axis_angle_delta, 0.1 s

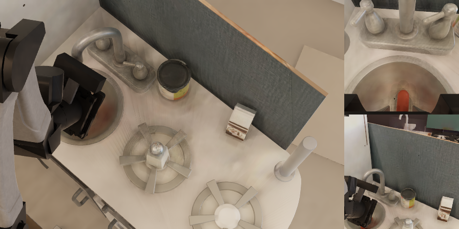R 269 126 -26, 66 9 -75, 11 -99 -3, 38. Camera 96 -246 1054, 25 20 -95, 63 -78 0

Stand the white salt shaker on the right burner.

position: -0.4 -1.3 5.0; rotation: 0.63 -0.76 -0.15 3.4; gripper: 4.0
